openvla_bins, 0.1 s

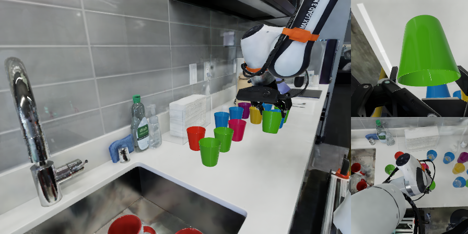R 385 -9 760, 45 74 51, -65 -13 75, 77. Camera 375, -4 -95 -31

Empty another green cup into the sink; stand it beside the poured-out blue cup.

139 126 142 138 131 122 107
